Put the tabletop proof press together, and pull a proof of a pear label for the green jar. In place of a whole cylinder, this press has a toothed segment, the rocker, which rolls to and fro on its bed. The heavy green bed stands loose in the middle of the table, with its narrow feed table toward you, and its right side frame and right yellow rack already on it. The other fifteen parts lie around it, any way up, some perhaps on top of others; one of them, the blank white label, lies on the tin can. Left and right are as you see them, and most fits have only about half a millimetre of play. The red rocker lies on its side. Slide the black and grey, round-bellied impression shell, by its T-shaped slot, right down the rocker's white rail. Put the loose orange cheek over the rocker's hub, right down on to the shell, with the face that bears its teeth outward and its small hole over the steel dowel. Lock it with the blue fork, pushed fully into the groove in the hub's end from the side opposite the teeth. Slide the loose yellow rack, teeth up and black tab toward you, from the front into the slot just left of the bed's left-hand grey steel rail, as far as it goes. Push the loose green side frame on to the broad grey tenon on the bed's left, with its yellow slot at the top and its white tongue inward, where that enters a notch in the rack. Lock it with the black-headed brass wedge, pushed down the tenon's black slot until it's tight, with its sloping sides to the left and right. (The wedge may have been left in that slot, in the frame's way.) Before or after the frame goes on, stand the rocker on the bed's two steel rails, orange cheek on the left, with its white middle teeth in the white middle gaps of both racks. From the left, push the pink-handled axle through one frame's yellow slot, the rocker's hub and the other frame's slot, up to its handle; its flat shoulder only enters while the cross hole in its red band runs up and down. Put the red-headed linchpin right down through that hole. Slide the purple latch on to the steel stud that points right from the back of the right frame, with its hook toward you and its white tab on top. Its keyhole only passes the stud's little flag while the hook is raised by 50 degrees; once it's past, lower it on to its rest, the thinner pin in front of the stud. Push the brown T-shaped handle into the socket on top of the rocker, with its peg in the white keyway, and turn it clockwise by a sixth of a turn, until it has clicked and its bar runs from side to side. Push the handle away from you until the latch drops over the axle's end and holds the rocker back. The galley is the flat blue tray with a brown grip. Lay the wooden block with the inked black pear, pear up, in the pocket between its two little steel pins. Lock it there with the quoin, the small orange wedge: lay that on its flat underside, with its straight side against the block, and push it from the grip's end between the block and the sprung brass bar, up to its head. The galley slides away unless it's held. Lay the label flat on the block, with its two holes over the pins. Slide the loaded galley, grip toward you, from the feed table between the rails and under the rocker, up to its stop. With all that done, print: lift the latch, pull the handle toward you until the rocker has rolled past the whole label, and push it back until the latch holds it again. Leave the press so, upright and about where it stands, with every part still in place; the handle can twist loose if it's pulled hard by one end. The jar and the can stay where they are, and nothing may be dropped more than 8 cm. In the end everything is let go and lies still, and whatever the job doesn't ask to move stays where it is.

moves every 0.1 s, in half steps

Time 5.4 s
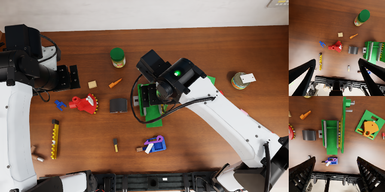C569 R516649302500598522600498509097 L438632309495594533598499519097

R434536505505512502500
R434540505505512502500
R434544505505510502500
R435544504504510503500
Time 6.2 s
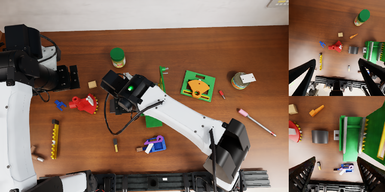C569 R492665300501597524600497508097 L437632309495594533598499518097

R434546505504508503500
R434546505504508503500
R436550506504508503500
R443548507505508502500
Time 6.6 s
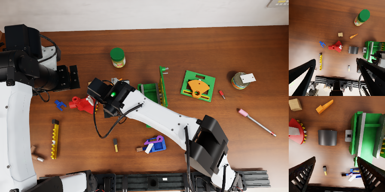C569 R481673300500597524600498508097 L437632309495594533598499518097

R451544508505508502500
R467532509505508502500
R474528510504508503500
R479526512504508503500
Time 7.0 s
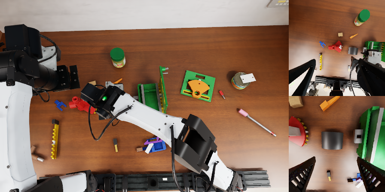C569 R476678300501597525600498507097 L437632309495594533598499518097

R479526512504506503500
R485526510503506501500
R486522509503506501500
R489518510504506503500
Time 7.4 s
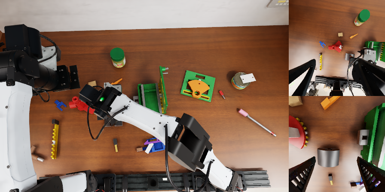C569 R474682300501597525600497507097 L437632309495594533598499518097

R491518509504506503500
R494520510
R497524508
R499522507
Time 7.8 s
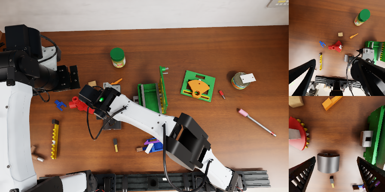C569 R472683301500597525600499506097 L437632309495594532598499518097

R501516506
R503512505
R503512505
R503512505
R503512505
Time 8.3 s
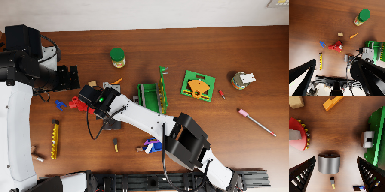C569 R472683301499597526600499506097 L437632309495594532598499518097

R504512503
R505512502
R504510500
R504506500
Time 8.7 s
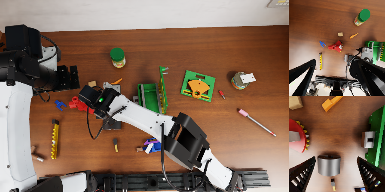C569 R472684302500596526600499504097 L437632309495594532598499518097

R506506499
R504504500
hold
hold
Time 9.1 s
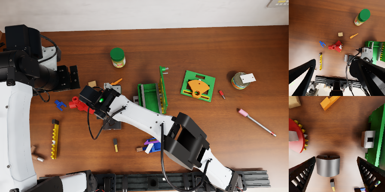C569 R472685301500597526600498504097 L437632309495594532598499518097

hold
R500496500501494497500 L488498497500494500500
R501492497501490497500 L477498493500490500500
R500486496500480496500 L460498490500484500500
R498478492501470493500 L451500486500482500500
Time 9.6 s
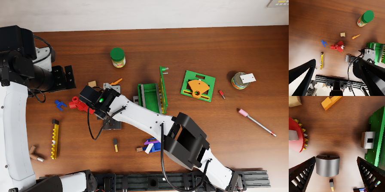C569 R472685302501596526600497508097 L433632308493594532597499524097

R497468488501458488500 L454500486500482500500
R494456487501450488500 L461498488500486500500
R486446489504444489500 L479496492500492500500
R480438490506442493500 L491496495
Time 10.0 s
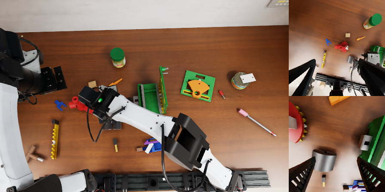C569 R474683300503597525595489528097 L427632306490595531595499532097

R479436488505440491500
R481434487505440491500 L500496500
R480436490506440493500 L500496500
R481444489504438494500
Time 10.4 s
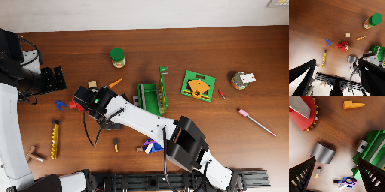C569 R472678299503597526583483553097 L427632306490595531595499532097

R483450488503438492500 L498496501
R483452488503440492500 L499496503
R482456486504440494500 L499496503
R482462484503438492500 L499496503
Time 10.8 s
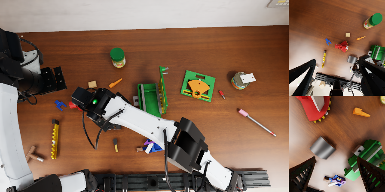C569 R472676298503596526565479573097 L427632306490595530595499532097

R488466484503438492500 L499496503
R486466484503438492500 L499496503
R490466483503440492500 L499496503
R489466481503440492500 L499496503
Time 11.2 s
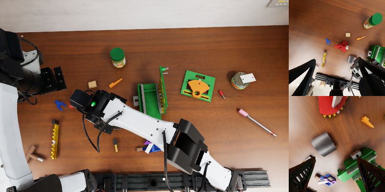C569 R470676297502596526541475588097 L427632306490595531595499532097

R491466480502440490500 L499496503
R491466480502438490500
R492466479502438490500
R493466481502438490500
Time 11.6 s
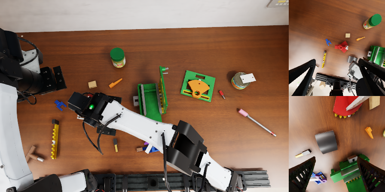C569 R469676295501596527514474595097 L427632306490595531595499532097

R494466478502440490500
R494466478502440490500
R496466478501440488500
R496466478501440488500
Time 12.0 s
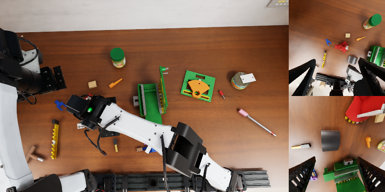C569 R468676294500596527486473595097 L427632306490595531595499532097

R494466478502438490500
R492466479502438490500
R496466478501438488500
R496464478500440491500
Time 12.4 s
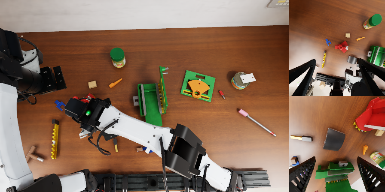C569 R467676292500596527459476588097 L426632306490595531595499532097

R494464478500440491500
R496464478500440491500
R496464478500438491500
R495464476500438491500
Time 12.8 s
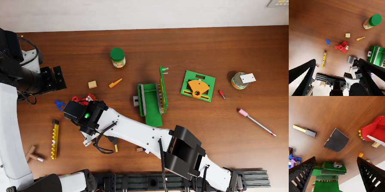C569 R466676290500597526436480574097 L426632306490595531595499532097

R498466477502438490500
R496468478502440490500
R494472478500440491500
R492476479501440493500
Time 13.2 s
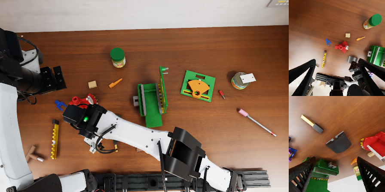C569 R466678288501597526417486554097 L426632306490595531595499532097

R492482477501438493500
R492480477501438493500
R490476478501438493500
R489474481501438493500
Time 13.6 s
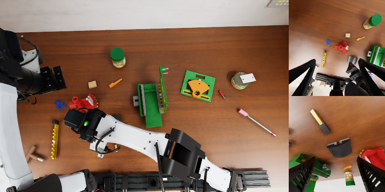C569 R465681285501597525405494529097 L426632306490595531595499532097

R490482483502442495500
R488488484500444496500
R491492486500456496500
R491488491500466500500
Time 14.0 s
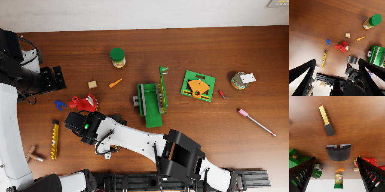C569 R464684284500597525400498507097 L426632306490595531595499532097

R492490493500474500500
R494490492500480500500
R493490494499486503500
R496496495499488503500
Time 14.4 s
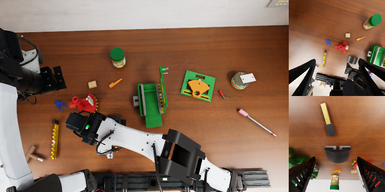C569 R464686284499597525400499500097 L426632306490595531595499532097

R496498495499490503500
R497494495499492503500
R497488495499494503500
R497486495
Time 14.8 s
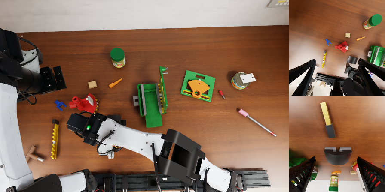C569 R464687284499597525400499499097 L426632306490595531595499532097

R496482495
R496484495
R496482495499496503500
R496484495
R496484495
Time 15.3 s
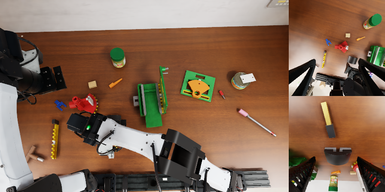C569 R464687284499597525400500498097 L426632306490595531595499532097

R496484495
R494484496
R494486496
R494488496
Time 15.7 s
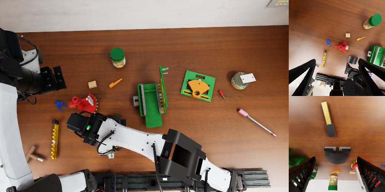C569 R463686284498597526400499497097 L426632306490595531595499532097

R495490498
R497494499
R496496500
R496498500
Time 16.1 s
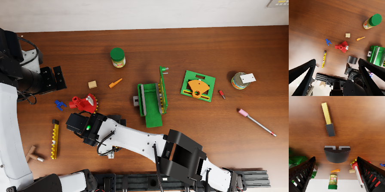C569 R463685284497597526400498497097 L426632306490595531595499532097

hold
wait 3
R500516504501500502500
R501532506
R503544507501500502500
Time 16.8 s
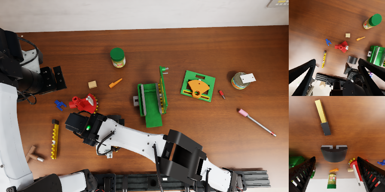C569 R461686284494596527400495497097 L426632306490595531595499532097

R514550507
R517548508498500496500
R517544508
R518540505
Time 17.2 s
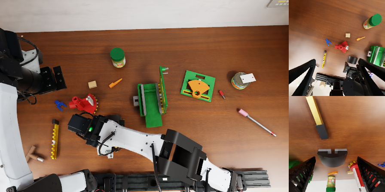C569 R461689284492596527400493496097 L426632306490595531595499532097

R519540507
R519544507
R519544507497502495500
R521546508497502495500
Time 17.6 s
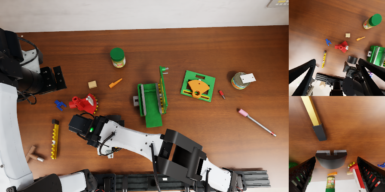C569 R460691284491596527400492495097 L426632306490595531595499532097

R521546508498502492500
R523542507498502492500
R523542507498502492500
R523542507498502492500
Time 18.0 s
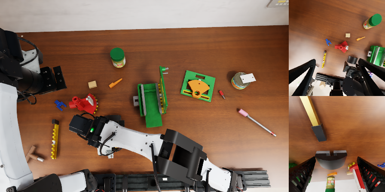C569 R460691284490596528400491495097 L426632306490595531595499532097

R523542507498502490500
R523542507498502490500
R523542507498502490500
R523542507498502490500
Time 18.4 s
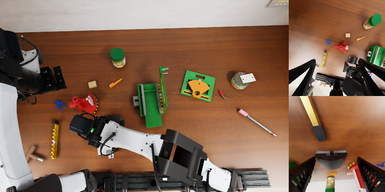C569 R460691285490596528401491495097 L426632306490595531595499532097

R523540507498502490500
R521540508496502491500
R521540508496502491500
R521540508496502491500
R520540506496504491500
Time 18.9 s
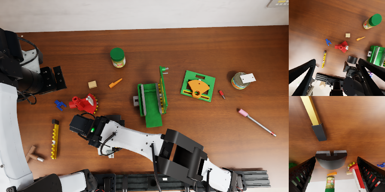C569 R460691285490596528401491494097 L426632306490595531595499532097

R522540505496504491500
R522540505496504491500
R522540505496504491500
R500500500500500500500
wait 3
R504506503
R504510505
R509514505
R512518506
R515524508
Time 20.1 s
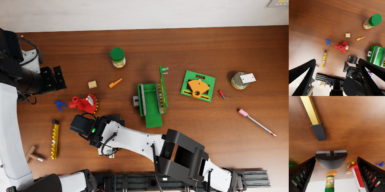C569 R460691285488595529401490494097 L426632306490595531595499532097

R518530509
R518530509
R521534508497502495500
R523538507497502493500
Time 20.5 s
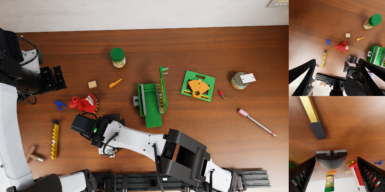C569 R460691285486595529401488493097 L426632306490595531595499532097

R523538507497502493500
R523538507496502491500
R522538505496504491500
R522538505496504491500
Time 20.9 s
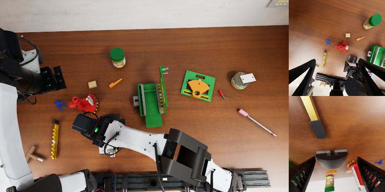C569 R460691286486595530401488493097 L426632306490595531595499532097

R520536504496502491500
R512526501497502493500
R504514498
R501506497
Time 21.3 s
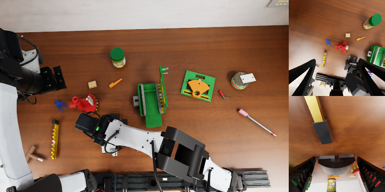C569 R462695287490595528401491494097 L426632306490595531595499532097

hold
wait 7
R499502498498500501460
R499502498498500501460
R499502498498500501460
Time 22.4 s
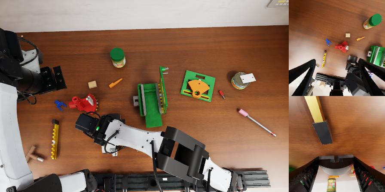C569 R462695287490595528401491494078 L426632306490595531595499532097

R500502500500500500460
R499502498500500500460
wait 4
R500496500 L502490499504500503500
R500490500 L502478499508500503500
R496474502500500504490 L501450497517500508500
R495456503499502507490 L501424497527500510500
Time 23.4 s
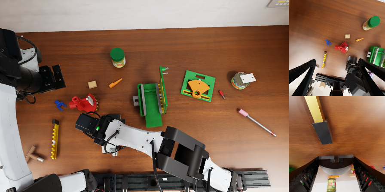C569 R463695287490595528401491494078 L426629307489593534595499532097

R490436507493506514490 L503406492532500511500
R483414510490510520490 L504398489535500512500
R474398521483518530490 L503416488529500510500
R463384529481524535490 L504438489521500508500
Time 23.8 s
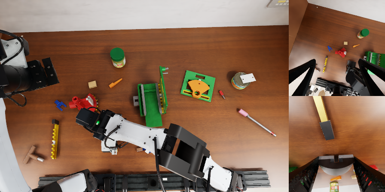C569 R463692287489598519401489501078 L426616307485586549595499531097

R457376531477528540490 L505464491513500505500
R456378529475530541490 L503480492509498505500
R458388524472530540490 L503486492506500504500
R461398521471530538490 L503486492506500504500
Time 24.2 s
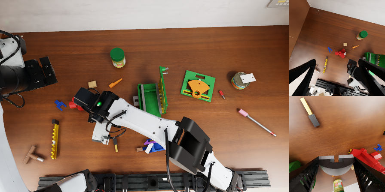C569 R459678292476597508405475519078 L426614307484585551595499531097

R463406520469528537490 L504488494
R467414518467528533490 L504488494
R467414518465528534490 L503490496
R466410516465530534490 L501498497
